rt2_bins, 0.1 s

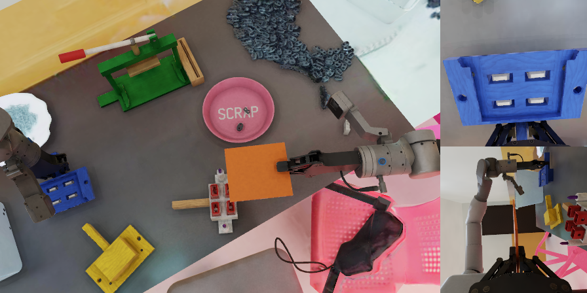R 319 -179 189, 25 97 0, 0 0 -100, 3. L 515 275 22, 0 -1 -100, -4 100 -1, 15. Camera 168 -52 855, 32 -5 -95, -32 -95 -6

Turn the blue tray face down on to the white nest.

0 129 134 127 128 128 128 255 128 127 138 128 128 130 255
